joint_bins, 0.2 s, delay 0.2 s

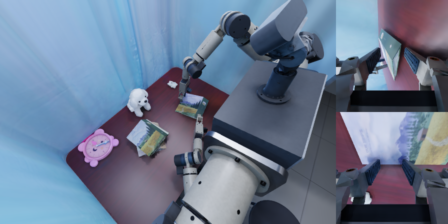R joints -134 -114 125 -88 -28 -38 49, 414 -226 17, 1 -1 -100, -22 97 -1, 46. L joints 66 100 137 76 -31 -29 -59, 222 -132 38, 42 -81 -40, -18 36 -91, 50. Camera 76 353 821, 35 -43 -83, -77 -64 0

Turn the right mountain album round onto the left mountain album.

128 129 129 128 126 128 130 149 126 132 128 122 129 130 128 173
